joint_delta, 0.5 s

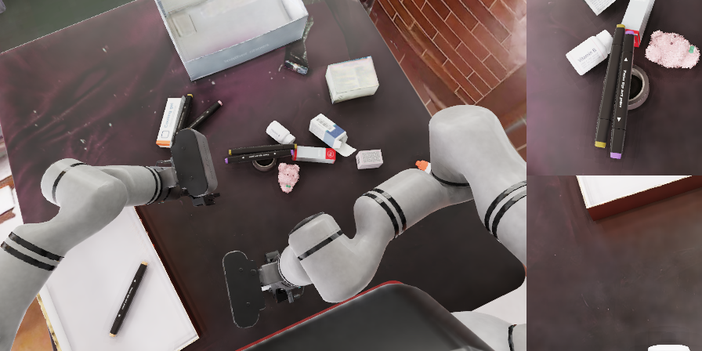R joints 52 111 -147 -110 -132 -85 196, 150 -4 50, -2 19 -98, 99 -16 -5, 31. L joints -52 -95 128 74 109 62 -127, 375 37 68, 13 -39 -91, -97 15 -20, 55. Camera 156 1 751, 26 -10 -96, -40 -92 -1

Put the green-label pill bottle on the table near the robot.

R475509468539474544479469 L425425478330445466653501
